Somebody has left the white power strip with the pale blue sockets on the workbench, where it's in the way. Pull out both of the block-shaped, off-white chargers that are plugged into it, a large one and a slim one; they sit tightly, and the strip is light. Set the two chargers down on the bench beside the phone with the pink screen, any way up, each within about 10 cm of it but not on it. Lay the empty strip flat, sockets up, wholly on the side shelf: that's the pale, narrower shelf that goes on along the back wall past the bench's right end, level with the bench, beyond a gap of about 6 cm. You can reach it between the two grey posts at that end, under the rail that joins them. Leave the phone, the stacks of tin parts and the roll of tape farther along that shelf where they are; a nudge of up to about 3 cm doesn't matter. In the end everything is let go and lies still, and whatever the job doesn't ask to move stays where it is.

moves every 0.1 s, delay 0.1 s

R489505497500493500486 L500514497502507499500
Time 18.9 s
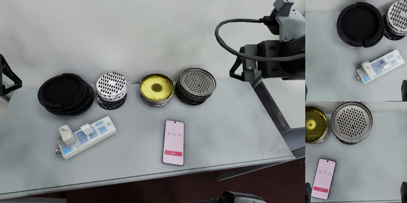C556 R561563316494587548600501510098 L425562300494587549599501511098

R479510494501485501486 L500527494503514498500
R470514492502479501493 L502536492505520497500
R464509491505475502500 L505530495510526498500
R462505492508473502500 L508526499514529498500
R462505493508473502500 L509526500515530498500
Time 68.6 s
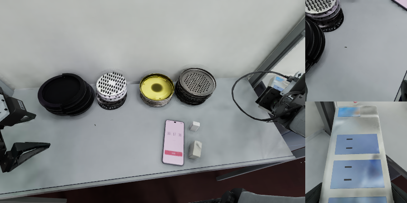C556 R618611331550560563579499438067 L434595290555571545564499423098

hold
R499502499
R499502500
R499502500
R499502500
R499502500
R499502500
R499502500
R499502500
R499502500
R510511504
R521520508
R529528513
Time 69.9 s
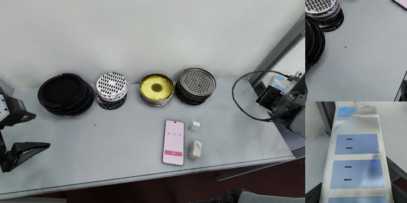C556 R619611332550559564579499439067 L434595290555571545564499423098

R536533514
R536532515
R535527517
R537521519
R539518519
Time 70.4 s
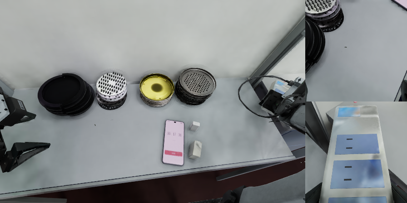C556 R633623337550561562578499438067 L434595290555571545564499423098

R539517519
R540515518
R539516518
R538516517
R537520515498499502490
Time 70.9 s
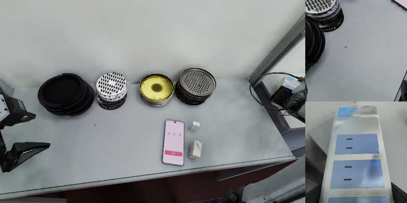C556 R649624345552557564578499438067 L434595290555571545564499423098

R535525513496499504490
R533530511495499506490
R519531504494499507490
R514534503494499507490
R511536503494498507490
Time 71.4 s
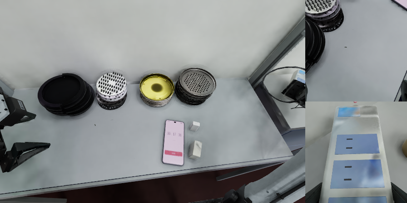C556 R664624352553554565578499437067 L434595290555571545564499423098

R514536507494498506490
R513535504495499506490
R510534500495500506490
R507532499495500506490
R505530498495499505490
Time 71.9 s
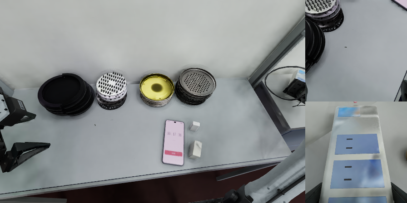C556 R670627357552555565578499438067 L434595290555571545564499423098

R503531497495499505490
R501533496495499505490
R500535496495500505490
R500536496496500505490
R500533495496500505490
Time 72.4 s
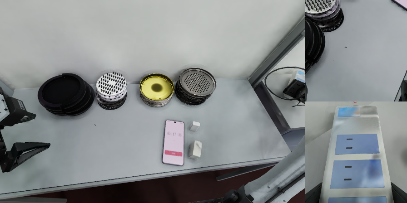C556 R671630358552556565579499438067 L434595290555571545564499423098

R500528496497500505490
R500522496497500504490
R500520496498500503490
R500521496497500504490
R500522496497500504490
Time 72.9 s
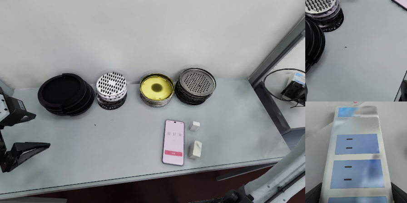C556 R671632358551557564579499438067 L434595290555571545564499423098

R500520496497500504490
R498516495498500503490
R498509497
R497508497
R497507498
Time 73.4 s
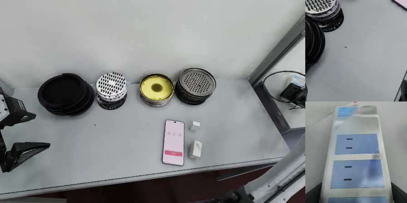C556 R672635357550558564579500438067 L434595290555571545564499423098

R497507498
R497507498
R497507498
R497507498
R497507498
R498507498
R497507498
R498506498
R498506498
R498506498
R498506498
R498506498
R498506498
R498506498
R498505498
R499501499498500501524
R500497499498500501524
R496492494498500501521
R492487489
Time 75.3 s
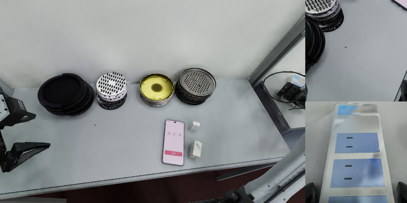C556 R672636357550559564579500438089 L434595290555571545564499423098

R482480481
R475468476
R471463473
R482462483503500498500
R481460489505501496500
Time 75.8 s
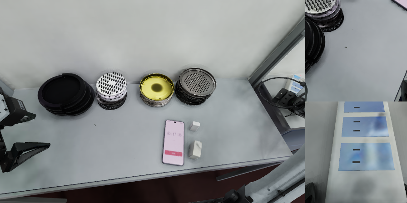C556 R661638347547565561579500439089 L434595290555571545564499423098

R477459491506501495500
R468460489506501495500
R479458496507501493500
R478456499508501492500
R475457497508502492500
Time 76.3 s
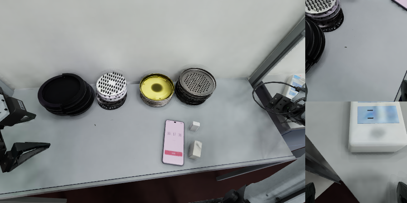C556 R650635340544566560580501440089 L434595290555571545564499423098

R469459491506503494500
R479459497507503493500
R482455497507504493500
R480455494507504493500
R472454489506504494500
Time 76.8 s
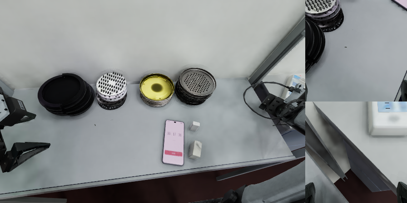C556 R637631335545565562581501441089 L434595290555571545564499423098

R480458493506504495500
R474453489505504496500
R464451482503504497500
R451448475501504498500
R447445473501504498500
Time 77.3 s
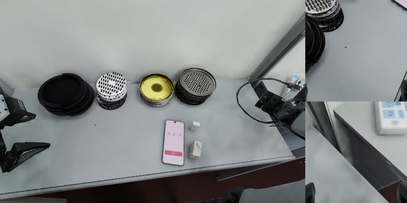C556 R621615331547560565582500442089 L434595290555571545564499423098

R466463478500505500500
R485485481498506501500
R498501486496506502500
R500503489497506502500
R501498492499505500500
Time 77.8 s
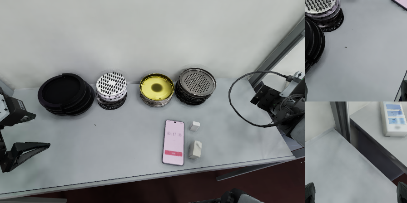C556 R612607327547559566582499442089 L434595290555571545564499423098

R501496494500505500500
R502494495500504499500
R501493497
R501492499
R500492501
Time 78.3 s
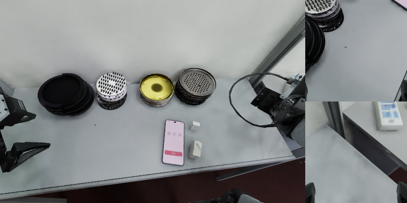C556 R613607325550561562579499438089 L434595290555571545564499423098

R499495502
R499497502
R499498502
R500498502
R500498501
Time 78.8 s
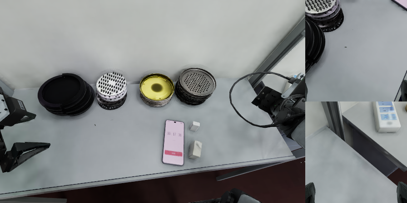C556 R613606325551560562578499438089 L434595290555571545564499423098

R500498501
R500498501
R500498501
R500498501
R500498501
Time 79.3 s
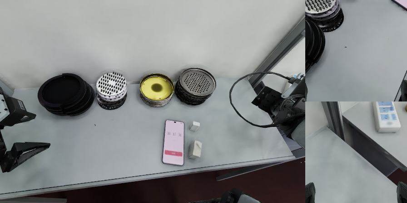C556 R613606325551560562578499438089 L434595290555571545564499423098

hold
hold
hold
hold
hold
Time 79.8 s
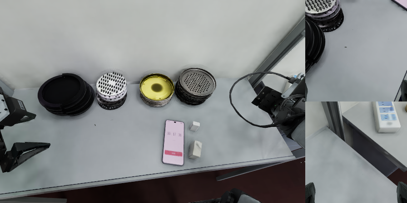C556 R613606325551560562578499438089 L434595290555571545564499423098

done
